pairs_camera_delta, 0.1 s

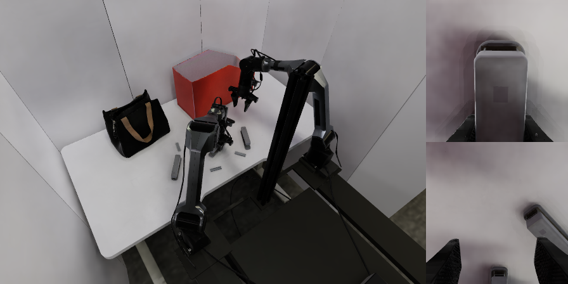R 131 -167 1263, -9 71 70, 82 45 -36, 51. L 23 22 1242, -1 67 74, 82 44 -38, 27. Camera 992, 0 -63 -78

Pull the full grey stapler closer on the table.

R: position x=+0 y=+0 z=+0 rotation rx=+0.0 ry=+0.0 rz=+0.0 grip=-1 | L: position x=+3 y=-6 z=+3 rotation rx=+1.3 ry=+0.2 rz=-0.2 grip=+18
